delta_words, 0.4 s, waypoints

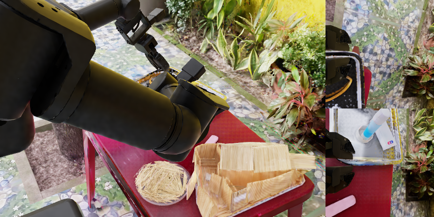R 92 704 909, 40 76 50, 64 16 -75, 15. L -3 705 1231, 47 87 18, 60 -16 -78, 15. Camera 740, 0 59 81, 100 0 0

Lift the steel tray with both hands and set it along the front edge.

R right 1 up 2 away 1 tipaway 0 close 15 L up 3 away 3 tipaway 0 close 15
